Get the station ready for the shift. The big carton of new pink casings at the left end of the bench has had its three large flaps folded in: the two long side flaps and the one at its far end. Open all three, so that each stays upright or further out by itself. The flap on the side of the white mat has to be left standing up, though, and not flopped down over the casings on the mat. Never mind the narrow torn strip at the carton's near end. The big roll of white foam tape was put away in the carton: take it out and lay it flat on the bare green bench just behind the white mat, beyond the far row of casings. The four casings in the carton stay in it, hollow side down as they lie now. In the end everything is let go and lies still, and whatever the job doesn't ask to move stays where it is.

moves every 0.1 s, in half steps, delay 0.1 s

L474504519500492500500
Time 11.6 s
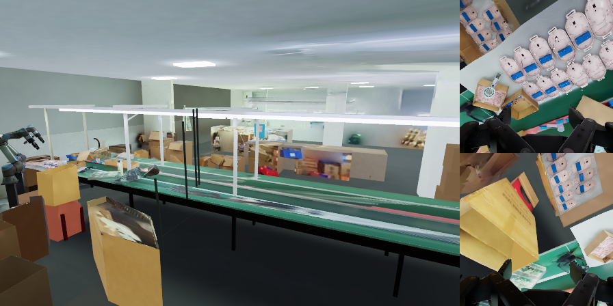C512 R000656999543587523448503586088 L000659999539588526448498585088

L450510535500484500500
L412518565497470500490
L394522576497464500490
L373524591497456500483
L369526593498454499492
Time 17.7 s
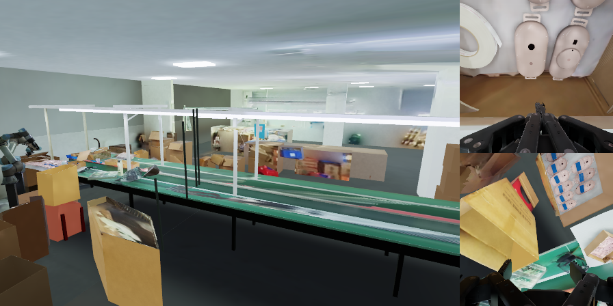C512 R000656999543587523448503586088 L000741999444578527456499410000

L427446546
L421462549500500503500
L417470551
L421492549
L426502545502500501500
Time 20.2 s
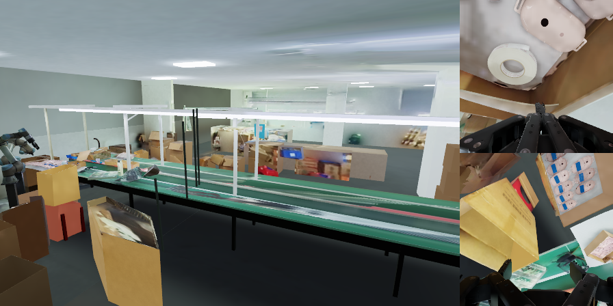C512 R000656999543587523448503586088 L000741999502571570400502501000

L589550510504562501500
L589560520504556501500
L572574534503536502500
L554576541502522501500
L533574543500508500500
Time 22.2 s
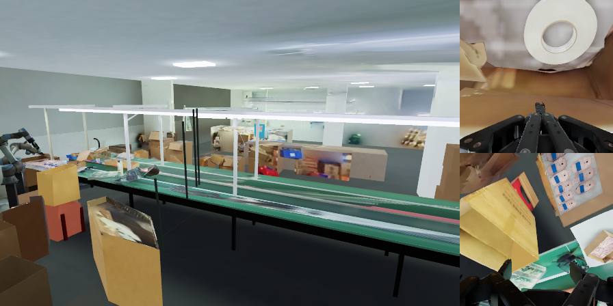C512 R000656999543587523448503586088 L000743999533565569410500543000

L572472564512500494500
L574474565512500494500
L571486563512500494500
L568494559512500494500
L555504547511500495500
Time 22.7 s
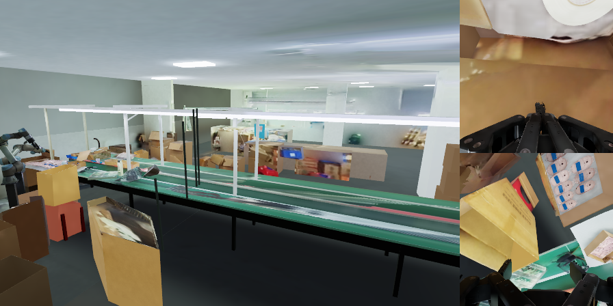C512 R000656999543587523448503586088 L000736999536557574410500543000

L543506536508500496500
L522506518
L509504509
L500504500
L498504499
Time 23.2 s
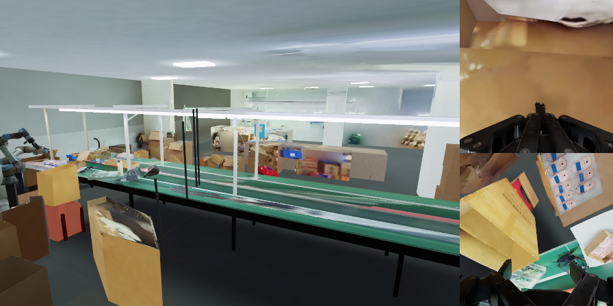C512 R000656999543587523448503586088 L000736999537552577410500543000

L498506499
L500506500
hold
hold
L488506472500510503500
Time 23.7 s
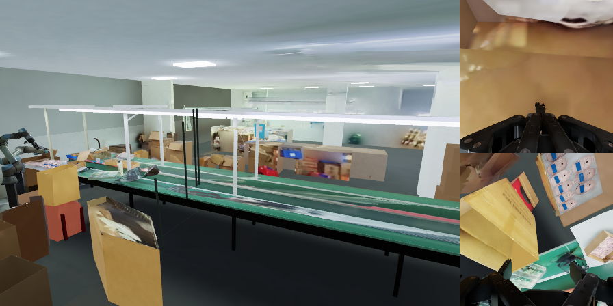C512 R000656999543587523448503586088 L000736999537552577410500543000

L477510446501520506500
L458514404503538510500
L450510385505548511500
L442516365503556512500
L441516362503558512500
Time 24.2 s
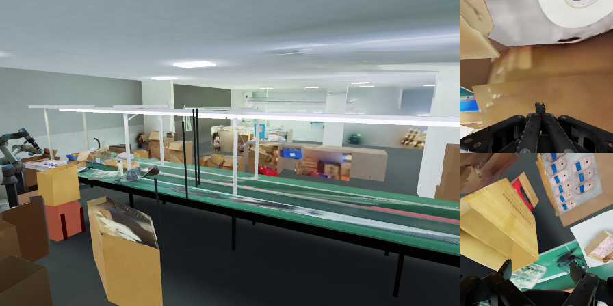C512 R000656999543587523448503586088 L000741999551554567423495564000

L441518359505560513500
L440518361506560512500
L440518361505560513500
L440518361505560513500
L440518361507562515500
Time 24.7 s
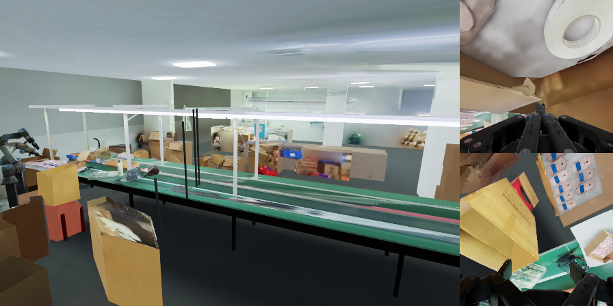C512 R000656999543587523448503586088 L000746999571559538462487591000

L439516362508560513500
L439518362505560513500
L440524361503558512500
L459546372505550511500
L480564384504540508500
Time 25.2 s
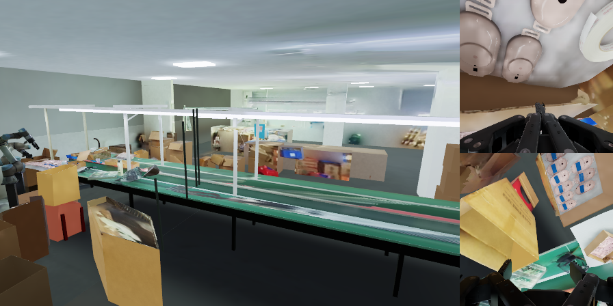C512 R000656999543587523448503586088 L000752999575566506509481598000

L512576422501522506500
L527568453502512504500
L539566474
L541562478
L541540480
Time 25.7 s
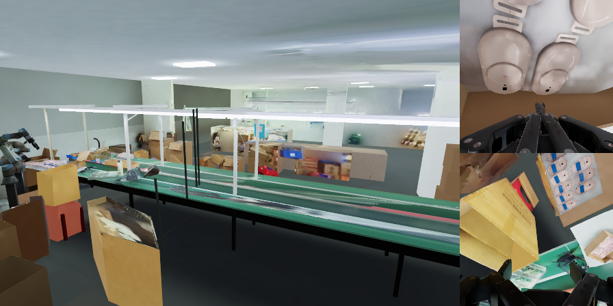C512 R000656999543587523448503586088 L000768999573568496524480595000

L543520481
L530482489
L515460496
L500442503
L499440502
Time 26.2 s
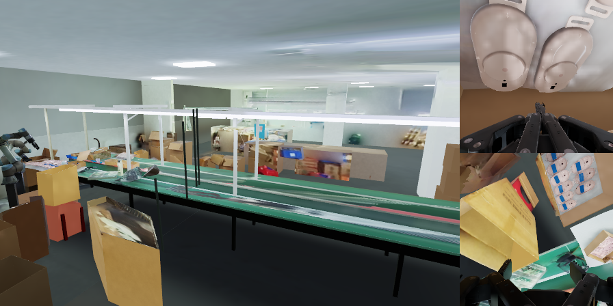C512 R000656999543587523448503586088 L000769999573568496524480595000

L500428503
L503416500
L519408491
L535406486
L556414476
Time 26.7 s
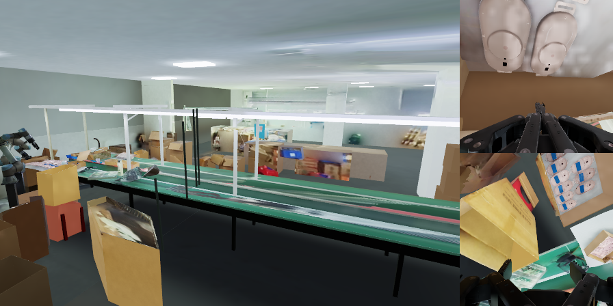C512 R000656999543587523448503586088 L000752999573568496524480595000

L565422471
L576442463
L580454461
L568472467
L554482477
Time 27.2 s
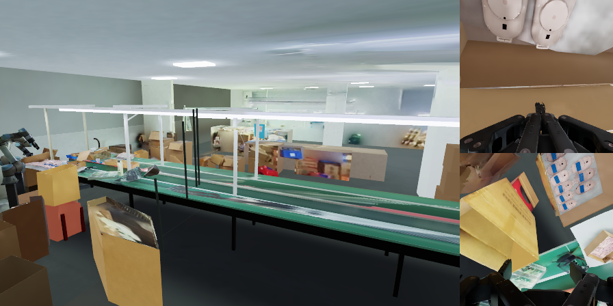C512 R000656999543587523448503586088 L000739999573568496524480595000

L528494488
L513496495
hold
hold
hold
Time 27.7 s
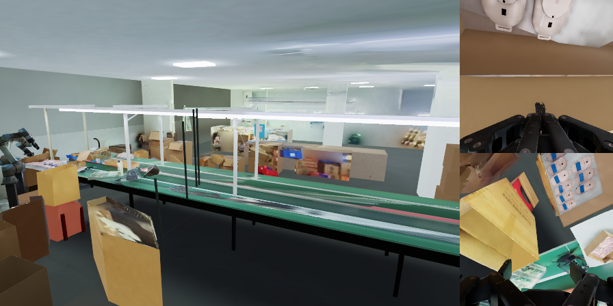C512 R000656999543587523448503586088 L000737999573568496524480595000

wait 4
L515500493
L529500487498500499500
L525500489
L500500500500500500500
L500500500
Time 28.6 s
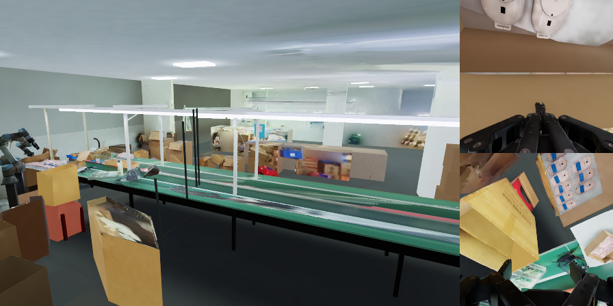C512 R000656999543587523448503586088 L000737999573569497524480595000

L483502510
L486504510
L490504503
hold
hold
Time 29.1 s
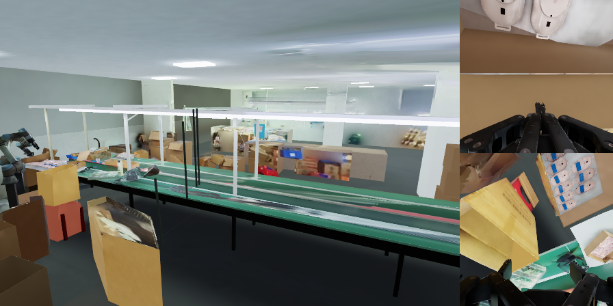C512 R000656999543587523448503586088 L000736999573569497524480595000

hold
hold
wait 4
L490500525500494507514
L479500549498488513507
L466500589496478522520
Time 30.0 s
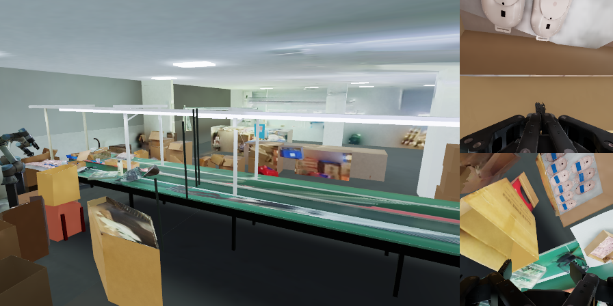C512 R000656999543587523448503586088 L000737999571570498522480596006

L457502607494474525509
L450502624493470530526
L449502626494468533516
L451506627494468533527
L451508627494468533516
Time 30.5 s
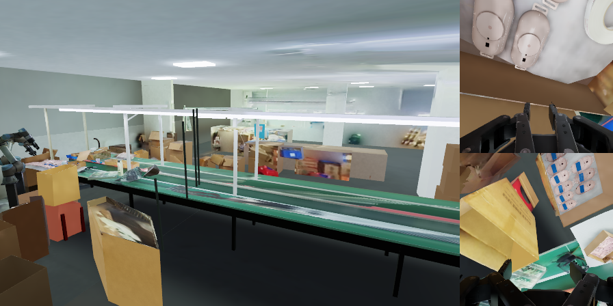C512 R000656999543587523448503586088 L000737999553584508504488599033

L450522624492470531524
L451532620493470530513
L455556611495472528517
L458570603494474525507
L468592585495478521507
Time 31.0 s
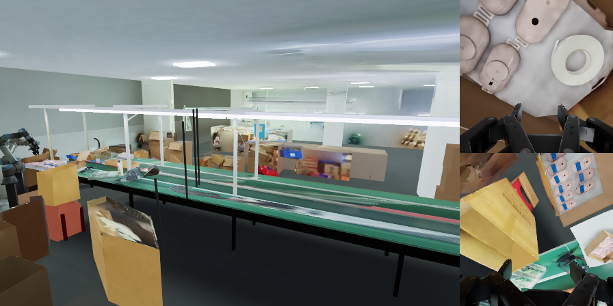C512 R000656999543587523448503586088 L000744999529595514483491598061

L472600573497482518500
L478602558497486515500
L479594554498486513500
L486572539497490510500
L490554527498492506500
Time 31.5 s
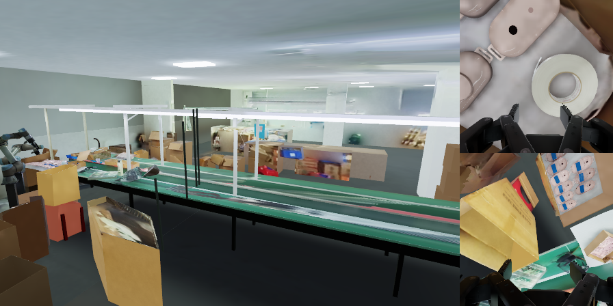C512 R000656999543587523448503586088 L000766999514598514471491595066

L497524515
L501510506
hold
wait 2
L501524498
L500546500500500503500
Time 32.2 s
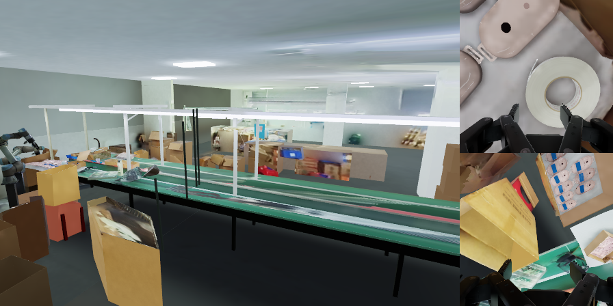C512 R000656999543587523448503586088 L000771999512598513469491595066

L498566499
L500572497
L500566497
L500560497
L498546499
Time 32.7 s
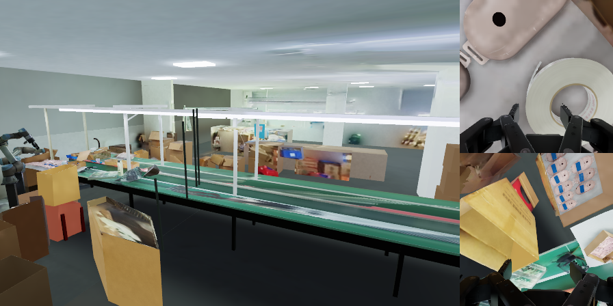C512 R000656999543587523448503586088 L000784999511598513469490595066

L498534499
L498520499
L500508500
L498504499
L500502500
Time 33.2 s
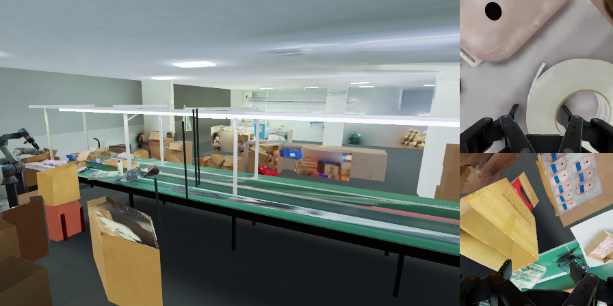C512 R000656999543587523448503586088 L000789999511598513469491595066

hold
L500502500499502502460
L500502500499502502460
L500502500500500500460
L500500500500500500460
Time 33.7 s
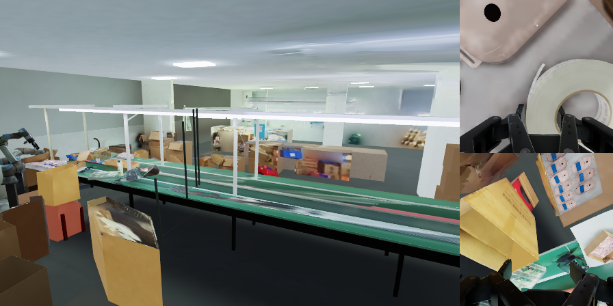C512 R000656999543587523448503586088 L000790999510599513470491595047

L501502498500500500460
L501500498500500500460
L503502500500500500460
L503500500
hold
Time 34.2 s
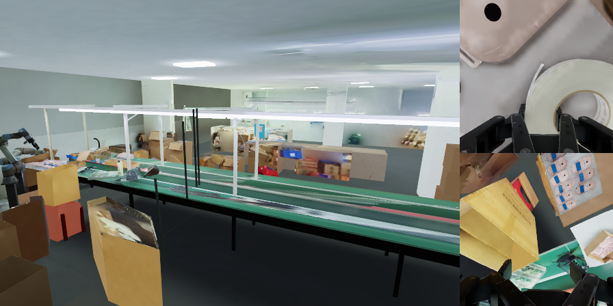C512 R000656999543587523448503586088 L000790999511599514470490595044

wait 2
L500474500
L501448498
L502406494
L504380491
L510364473500498500490
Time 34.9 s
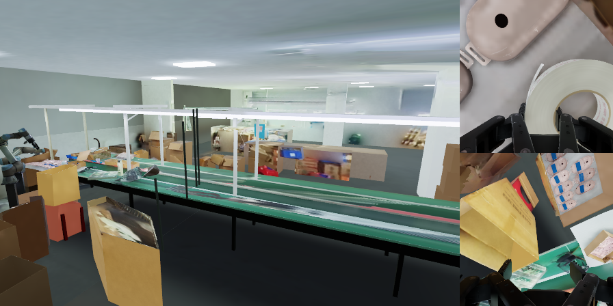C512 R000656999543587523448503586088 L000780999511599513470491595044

L515358459500494500490
L522358439498488499490
L525360431496484499490
L527364421494482498490
L528364417494480498490
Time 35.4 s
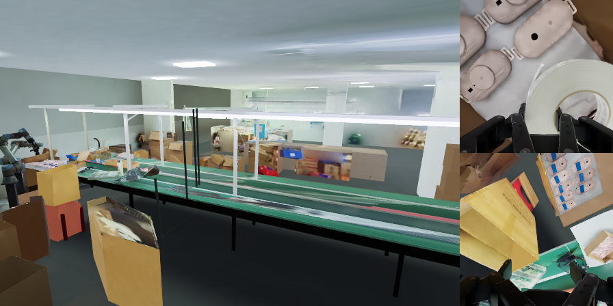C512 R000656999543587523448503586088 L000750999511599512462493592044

L527368414494480498490
L530366413494478498490
L526380423494482498490
L524390429497482498490
L516422450498488499490
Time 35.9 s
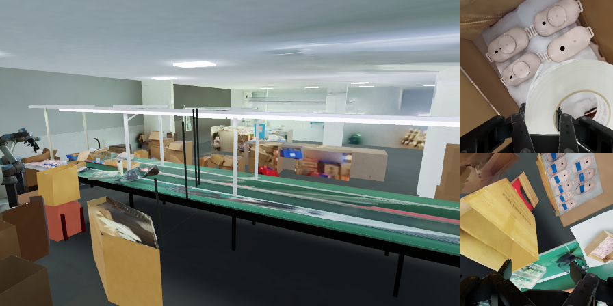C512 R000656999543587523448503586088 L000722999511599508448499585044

L514442463498492499490
L506472485
L503484492
L500492500
L500494500
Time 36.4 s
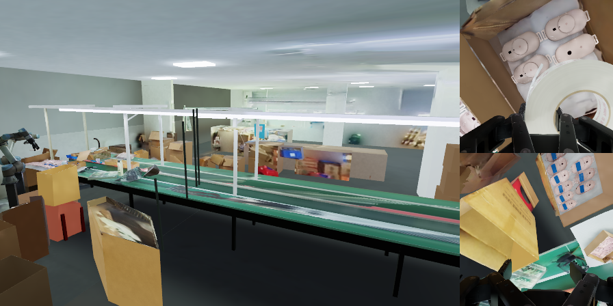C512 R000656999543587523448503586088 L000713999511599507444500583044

L500494500
L500494500
L500494500
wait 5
L527500487500494500490
L551500473502490501490
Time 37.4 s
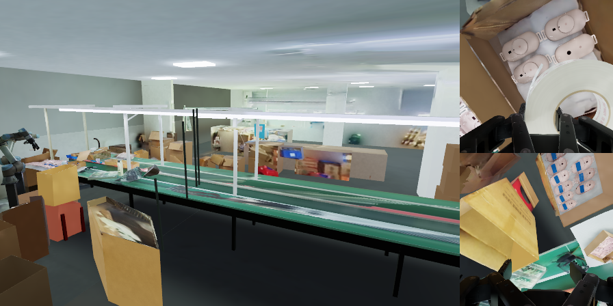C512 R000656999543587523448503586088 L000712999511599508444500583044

L595500450502482501490
L616498438500478503490
L637498426500474503490
L640498425502474504490
L641500424503472502490
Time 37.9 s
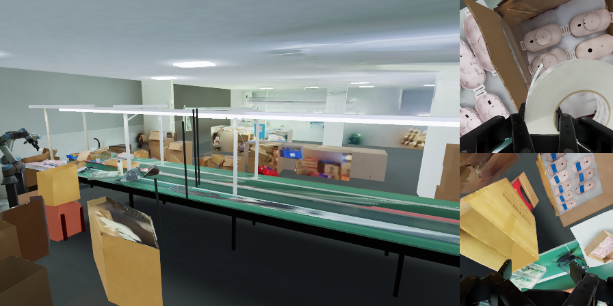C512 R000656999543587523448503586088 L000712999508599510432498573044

L642498425502472501490
L645500429502472501490
L648502431502474501490
L653508448502476504490
L656510461500476503490
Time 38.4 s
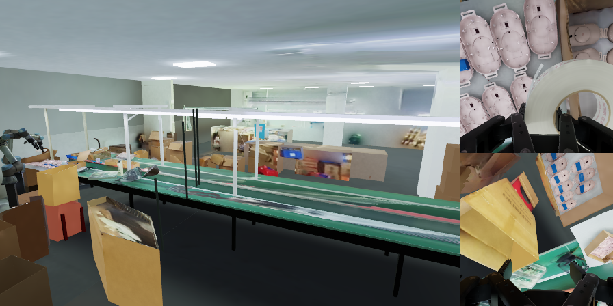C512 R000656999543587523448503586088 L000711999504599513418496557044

L657518490500480503490
L656522506502482501490
L654530536502488501490
L649534553502490501490
L639540577500494500490
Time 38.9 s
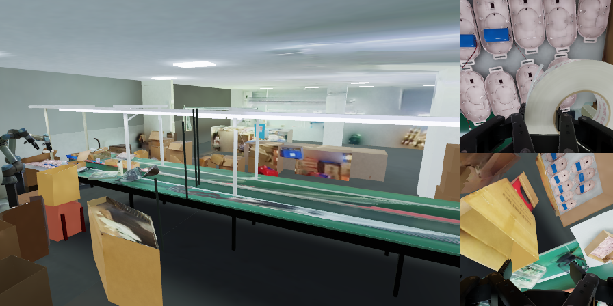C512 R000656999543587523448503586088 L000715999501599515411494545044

L630542586
L623544600
L620544601
L617546604
L619546602
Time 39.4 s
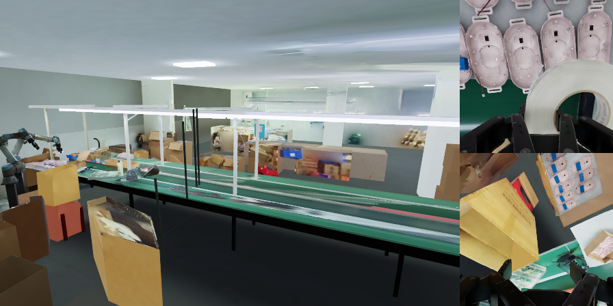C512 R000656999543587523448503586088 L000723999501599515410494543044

L614558599
L609570595
L584598575
L564616555
L532626528
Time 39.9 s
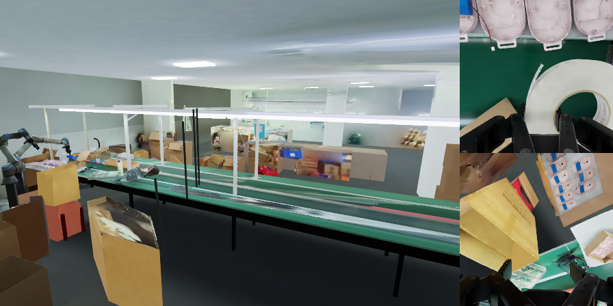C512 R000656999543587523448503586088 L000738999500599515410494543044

L517622514
L502618501
L498620499
L497602498
L497588498
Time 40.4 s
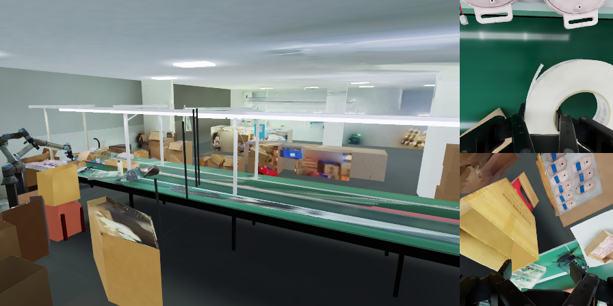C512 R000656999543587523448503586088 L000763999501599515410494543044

L497560498
L497546498
L498526499
L498518496
L497510498
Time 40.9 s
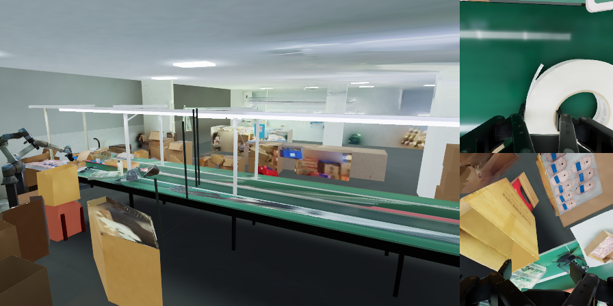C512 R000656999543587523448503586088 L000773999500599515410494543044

L498508499
L498506499
L498506499
L498506499
L498504499
hold
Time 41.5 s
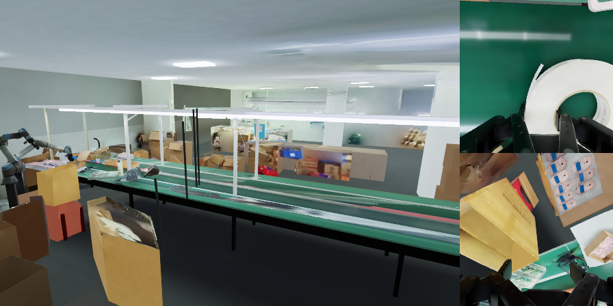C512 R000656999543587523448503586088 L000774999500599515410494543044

hold
hold
L500500500500498500522
L500500500500498500522
L500500500500500500522
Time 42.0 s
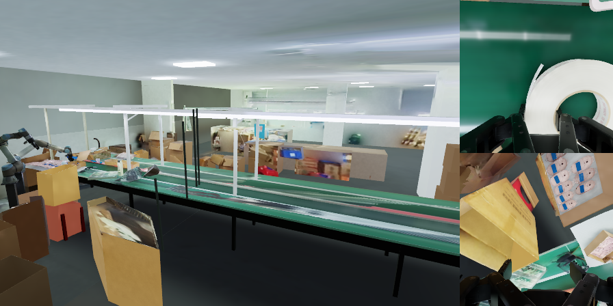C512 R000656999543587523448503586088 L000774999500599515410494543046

L500500500500500500518
L500500500500500500505
hold
hold
hold
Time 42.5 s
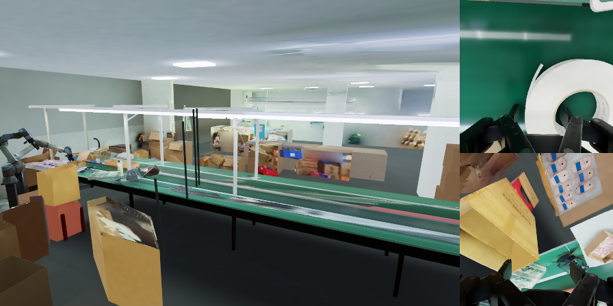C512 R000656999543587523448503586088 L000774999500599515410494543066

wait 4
L500470500
L500438500
L497396493
L495378487
L487362471500500500512
L482358460500500500512
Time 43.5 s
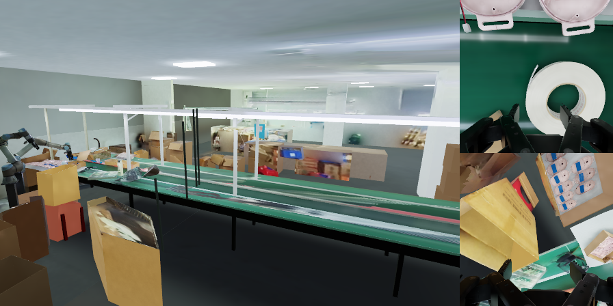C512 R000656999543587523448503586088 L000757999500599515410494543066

L480360456500500500519
L480368459501500498509
L487400471500500500510
L491426479
L497466490
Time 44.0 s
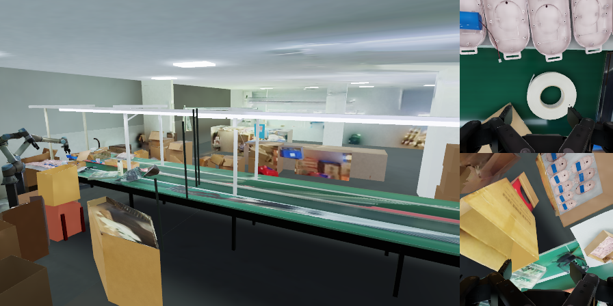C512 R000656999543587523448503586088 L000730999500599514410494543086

L501480496
L503496500
L503496500
L500496500
L500496500
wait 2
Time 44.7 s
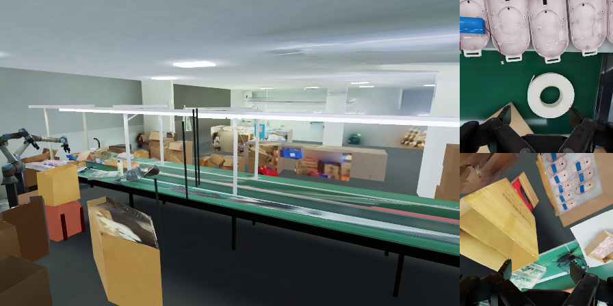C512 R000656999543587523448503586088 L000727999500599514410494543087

hold
hold
hold
hold
hold
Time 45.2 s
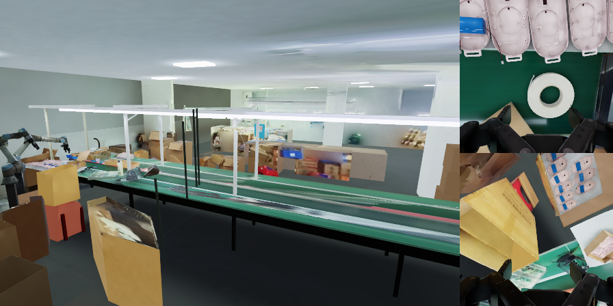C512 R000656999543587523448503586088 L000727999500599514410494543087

hold
hold
hold
hold
hold
